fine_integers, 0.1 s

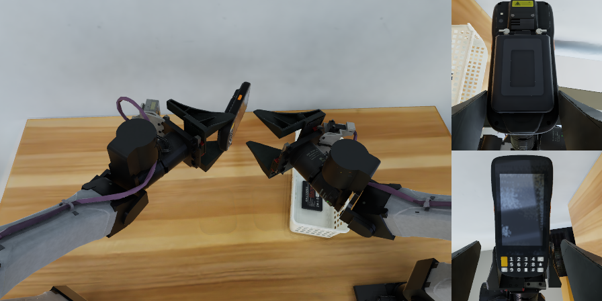R 304 -29 222, 87 48 -8, -13 7 -99, 86. L 304 39 225, 68 -72 -13, 14 -5 99, 72. Camera -52 85 725, 52 -8 -85, -8 -100 4
30403,-2864,22201,-14077,9536,-7105,8584,30355,3855,22471,15792,6960,5163,7157

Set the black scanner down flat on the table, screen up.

30291,-2805,22072,-14187,9497,-7085,8699,30070,3672,22282,15882,6889,5077,3019
